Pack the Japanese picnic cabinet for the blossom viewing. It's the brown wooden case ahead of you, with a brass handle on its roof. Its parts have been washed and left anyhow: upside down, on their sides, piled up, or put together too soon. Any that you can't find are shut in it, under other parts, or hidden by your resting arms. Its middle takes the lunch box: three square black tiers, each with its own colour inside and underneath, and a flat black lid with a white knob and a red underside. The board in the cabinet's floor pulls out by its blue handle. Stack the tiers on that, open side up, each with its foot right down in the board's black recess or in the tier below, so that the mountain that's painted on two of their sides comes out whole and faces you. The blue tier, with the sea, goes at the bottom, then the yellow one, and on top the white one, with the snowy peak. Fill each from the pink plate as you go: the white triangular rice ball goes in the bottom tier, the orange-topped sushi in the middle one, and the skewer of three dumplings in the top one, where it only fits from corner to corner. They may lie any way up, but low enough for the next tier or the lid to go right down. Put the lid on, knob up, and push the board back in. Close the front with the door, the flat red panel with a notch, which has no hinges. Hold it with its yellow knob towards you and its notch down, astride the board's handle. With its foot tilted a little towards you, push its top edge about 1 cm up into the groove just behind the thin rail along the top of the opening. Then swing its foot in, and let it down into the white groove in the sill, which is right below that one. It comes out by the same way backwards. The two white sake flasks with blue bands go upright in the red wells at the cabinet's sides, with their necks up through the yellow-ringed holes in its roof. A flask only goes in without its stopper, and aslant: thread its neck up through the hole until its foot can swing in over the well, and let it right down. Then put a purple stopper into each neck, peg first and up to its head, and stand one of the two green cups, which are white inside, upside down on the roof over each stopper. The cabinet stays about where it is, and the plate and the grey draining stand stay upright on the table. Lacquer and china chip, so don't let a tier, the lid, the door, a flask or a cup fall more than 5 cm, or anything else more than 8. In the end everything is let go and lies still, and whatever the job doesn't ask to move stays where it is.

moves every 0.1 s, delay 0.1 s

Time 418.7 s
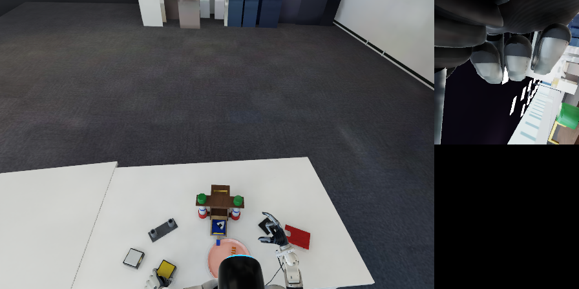C547 R547711347402494517482536408075e574736277 L448773318528574560409500542065e472733252

L500499500
L500498500
L500498500
L500498500
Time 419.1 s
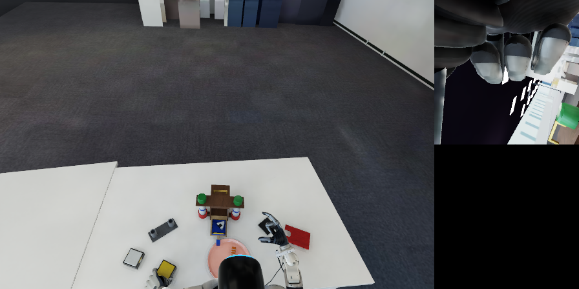C547 R547711347402494517482536408075e574736277 L448773318529574560409501542065e472733252

L500498500
L499498501
hold
hold
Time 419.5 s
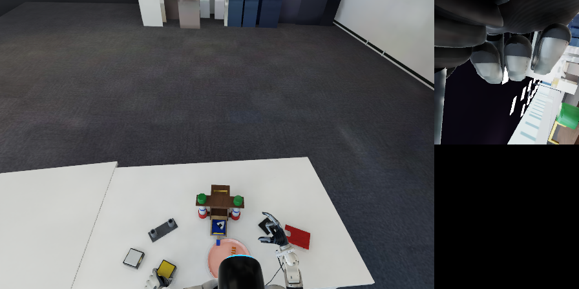C547 R547711347402494517482536408075e574737277 L448773317529574560409501542065e472733252

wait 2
R488507509499494502500 L500495500
R476513517497488504500 L500491500
R461519521495482504500 L500483500
R452523520493479503500 L499477499
